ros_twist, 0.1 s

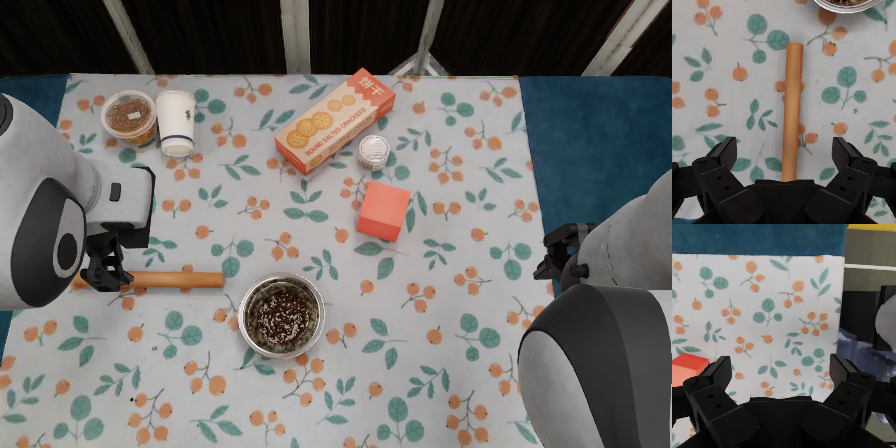R 327 -254 309, -2 -1 -100, -100 -2 2, 85. L 458 257 154, 2 -3 -100, -100 -2 -2, 85. Camera 229 -17 831, 36 -2 -93, -1 -100 2

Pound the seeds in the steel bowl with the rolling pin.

right_twist: {linear: {x: 0.000, y: 0.000, z: 0.000}, angular: {x: 0.00, y: 0.00, z: 0.00}}
right_gripper: {position: 0.085}
left_twist: {linear: {x: 0.000, y: 0.000, z: 0.000}, angular: {x: 0.00, y: 0.00, z: 0.00}}
left_gripper: {position: 0.085}
